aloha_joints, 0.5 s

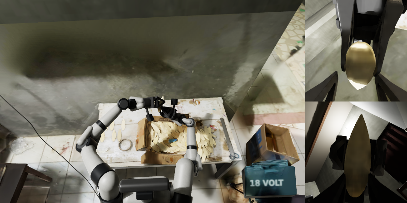R joints -9 14 7 -94 85 69 -67, 484 -94 375, 8 67 74, 51 61 -61, 29. L joints -61 31 -45 -95 -57 -41 -14, 512 -100 394, 30 -85 -44, 43 53 -73, 52. Camera -128 -41 1332, 57 -1 -82, -4 -100 -2
[-1.066, 0.543, -0.785, -1.655, -0.990, -0.713, -0.250, 0.57, -0.165, 0.251, 0.130, -1.637, 1.483, 1.196, -1.162, 0.32]

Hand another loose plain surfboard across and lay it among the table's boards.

[-1.070, 0.535, -0.787, -1.648, -0.995, -0.715, -0.262, 0.52, -0.165, 0.251, 0.130, -1.637, 1.483, 1.196, -1.162, 0.28]
